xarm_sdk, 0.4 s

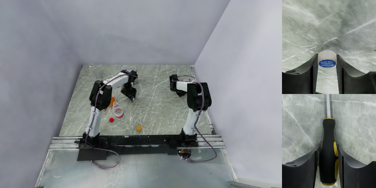R 395 -389 19, 23 -79 -57, -96 -28 0, 30. L 343 53 27, -6 1 -100, 82 -58 -6, 28. Camera -124 8 855, 52 -3 -85, -2 -100 2
right.set_servo_cartesian([395.4, -389.0, 18.9, 180.0, -55.0, -73.8])
right.set_gripper_position(288)
left.set_servo_cartesian([343.4, 53.0, 26.7, -176.7, 1.5, 54.9])
left.set_gripper_position(272)

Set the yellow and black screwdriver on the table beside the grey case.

right.set_servo_cartesian([391.9, -386.2, 40.4, 177.8, -53.4, -71.3])
right.set_gripper_position(127)
left.set_servo_cartesian([270.1, 37.5, 42.6, -179.9, 0.3, 33.8])
left.set_gripper_position(116)
